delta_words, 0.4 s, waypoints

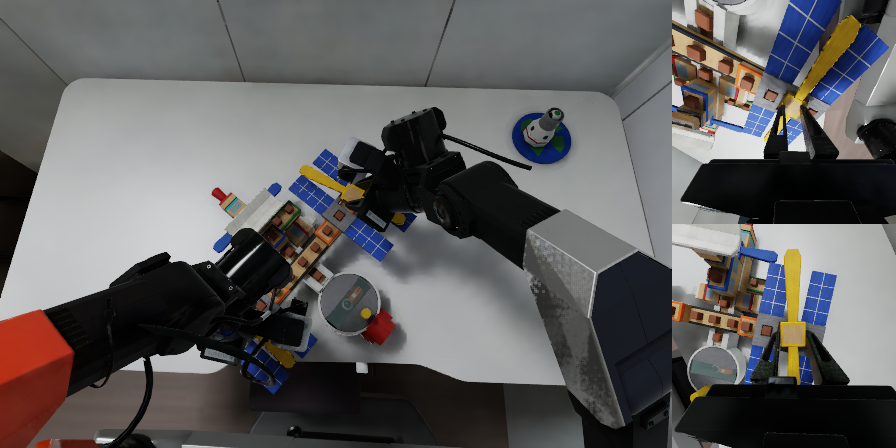R 32 577 244, -55 79 29, 44 -3 90, 31. L -136 585 43, 2 100 2, -20 2 -98, 19. Camera 690, 0 95 32, 100 0 0

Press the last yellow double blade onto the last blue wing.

R down 10 near 6 tipnear 2 tipright 1 close 11 L left 3 down 5 near 1 tipnear 1 tipleft 1 open 1
